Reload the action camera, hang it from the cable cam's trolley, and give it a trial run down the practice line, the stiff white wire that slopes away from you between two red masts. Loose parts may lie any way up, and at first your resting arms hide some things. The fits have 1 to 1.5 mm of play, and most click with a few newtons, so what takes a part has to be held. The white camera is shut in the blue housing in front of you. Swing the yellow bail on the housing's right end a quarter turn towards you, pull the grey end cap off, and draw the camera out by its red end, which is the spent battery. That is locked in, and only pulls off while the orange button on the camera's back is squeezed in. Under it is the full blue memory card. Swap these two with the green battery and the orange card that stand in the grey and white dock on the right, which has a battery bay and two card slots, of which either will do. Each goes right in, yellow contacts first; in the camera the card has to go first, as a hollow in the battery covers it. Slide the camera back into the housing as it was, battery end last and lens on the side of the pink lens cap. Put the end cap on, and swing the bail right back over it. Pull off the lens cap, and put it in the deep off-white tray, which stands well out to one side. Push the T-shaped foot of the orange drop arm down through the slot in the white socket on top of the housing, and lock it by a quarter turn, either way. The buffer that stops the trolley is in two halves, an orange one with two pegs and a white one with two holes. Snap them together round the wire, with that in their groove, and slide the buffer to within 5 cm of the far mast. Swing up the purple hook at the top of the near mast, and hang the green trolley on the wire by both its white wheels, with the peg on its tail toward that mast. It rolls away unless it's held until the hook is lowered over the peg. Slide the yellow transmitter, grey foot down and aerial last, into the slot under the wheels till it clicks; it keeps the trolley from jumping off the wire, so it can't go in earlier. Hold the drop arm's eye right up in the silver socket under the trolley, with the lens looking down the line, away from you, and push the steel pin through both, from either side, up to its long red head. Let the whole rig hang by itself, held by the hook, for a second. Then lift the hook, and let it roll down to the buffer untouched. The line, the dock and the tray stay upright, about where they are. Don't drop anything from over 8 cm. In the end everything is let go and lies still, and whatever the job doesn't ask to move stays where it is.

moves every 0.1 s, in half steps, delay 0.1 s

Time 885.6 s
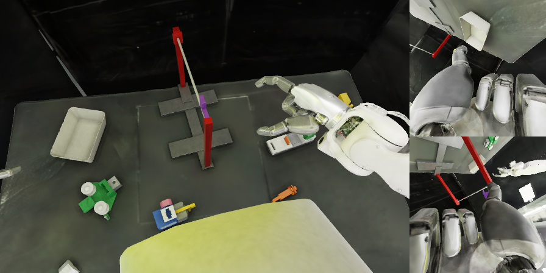C565 R532632323423563509499512401095e632595245 L372658306532583546419498559097e391588196

R482524379473490502500e517474461
R486516405479492502500e511478470
R492506445487496501500e506486481
R496502481e502496492
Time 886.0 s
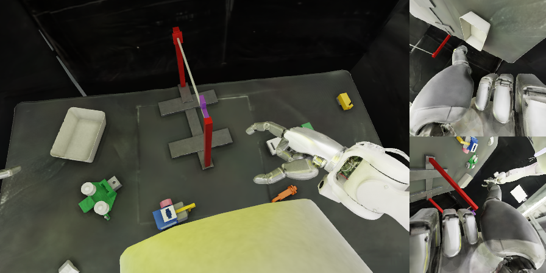C565 R528637300422562492506495400095e635590237 L372658306532583546419498559097e391588196

hold
hold
hold
hold
